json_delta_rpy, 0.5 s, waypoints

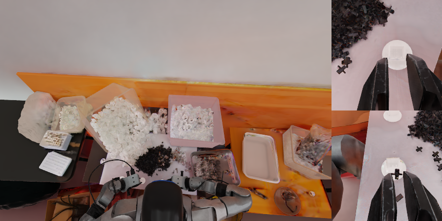R 118 -19 40, 3 84 -54, 100 -4 -1, 9. L 120 132 18, 24 -65 -72, -93 -36 1, 15. Camera 50 12 1004, 45 0 -89, 5 -100 2

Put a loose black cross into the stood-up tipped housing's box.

{"right": {"position": {"x": -3.0, "y": 2.1, "z": 2.1}, "rotation": {"roll": 0.6, "pitch": 0.1, "yaw": 0.3}, "grip": 0.05}, "left": {"position": {"x": 0.1, "y": -0.2, "z": 0.1}, "grip": 0.00}}
